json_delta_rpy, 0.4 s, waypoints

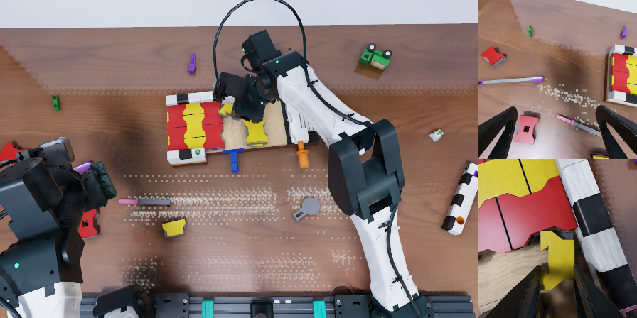R 465 54 54, 11 49 -87, 98 -21 0, 31. L 245 339 212, 68 25 -69, 33 -94 -1, 80. Camera 54 30 794, 35 2 -93, 0 -100 -2

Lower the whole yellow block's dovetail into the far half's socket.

{"right": {"grip": 0.31}, "left": {"position": {"x": 0.0, "y": -0.1, "z": -0.1}}}
